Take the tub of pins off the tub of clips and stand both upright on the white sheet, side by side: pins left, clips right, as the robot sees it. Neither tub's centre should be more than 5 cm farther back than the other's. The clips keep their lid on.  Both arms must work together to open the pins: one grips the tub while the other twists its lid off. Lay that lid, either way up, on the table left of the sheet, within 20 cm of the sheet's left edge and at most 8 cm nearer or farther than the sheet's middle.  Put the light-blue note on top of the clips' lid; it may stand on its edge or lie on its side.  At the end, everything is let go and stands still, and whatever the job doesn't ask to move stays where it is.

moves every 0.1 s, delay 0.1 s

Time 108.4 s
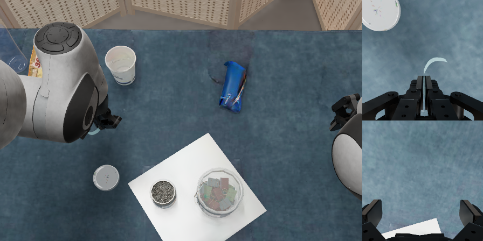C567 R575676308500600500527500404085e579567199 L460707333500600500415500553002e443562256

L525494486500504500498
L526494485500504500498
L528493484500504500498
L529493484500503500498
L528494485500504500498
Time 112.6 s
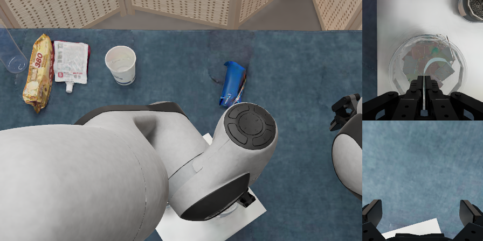C567 R575676308500600500527500404085e579567199 L523704298500600499439501579006e455562247

L500500500500500500524
L501500500500500500515
L500499500500500500506
L500498500
L499491500
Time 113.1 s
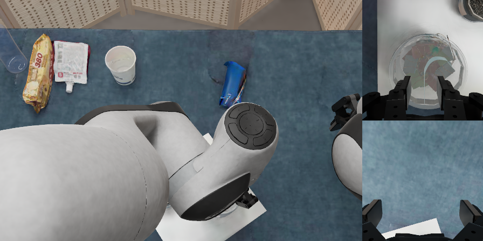C567 R575676308500600500527500404085e579567199 L523704298500600499439501579030e454562246

L499483500
L492475503500500500540
L485473505500500500540
L473473511500500500540
L466474514500500500540
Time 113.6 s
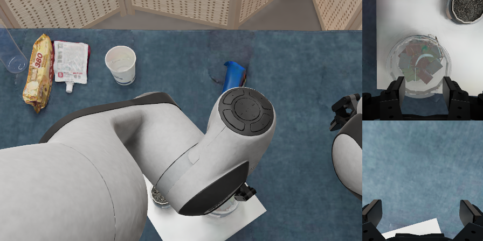C567 R575676308500600500527500404085e579567199 L515692302500600500438500579056e448560237

L464476515499500500533
L467478513499501500524
L478484508499501500515
L486490504500500500506
L495497500
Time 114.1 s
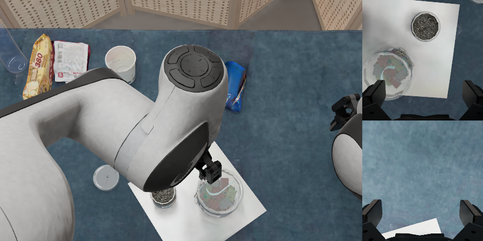C567 R575676308500600500527500404085e579567199 L503683308500600500438500579085e441560228

L498499500
hold
hold
hold
hold
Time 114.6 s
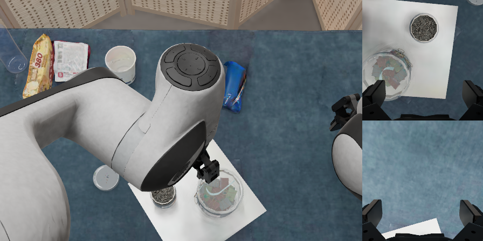C567 R575676308500600500527500404085e579567199 L503683308500600500439500579085e440560228

hold
hold
hold
hold
hold
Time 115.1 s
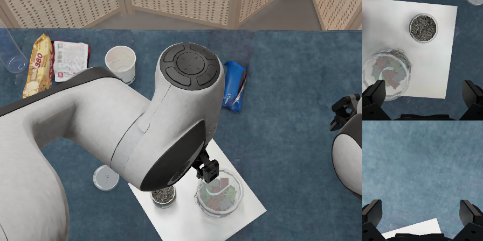C567 R575676308500600500527500404085e579567199 L503683308500600500439500579085e440560227

hold
hold
hold
hold
hold
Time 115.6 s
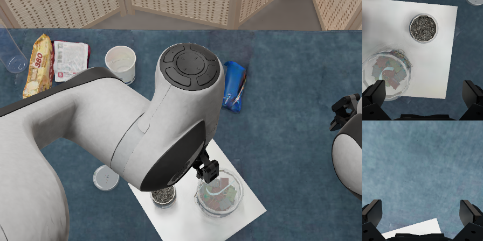C567 R575676308500600500527500404085e579567199 L503683308500600500439500579085e440560227

done
